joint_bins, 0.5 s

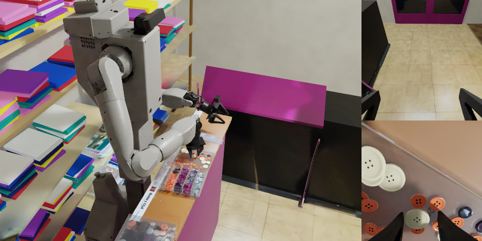R joints -34 -31 78 108 48 -39 86, 345 24 14, 0 1 -100, 82 58 1, 39. L joints -30 3 2 -126 4 27 0, 451 240 143, 93 -1 -36, 0 -100 1, 89. Camera 808 -1447 1294, -28 77 -56, 94 34 0

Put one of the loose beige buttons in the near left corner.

128 128 128 128 127 130 128 48 128 128 128 128 128 128 128 253
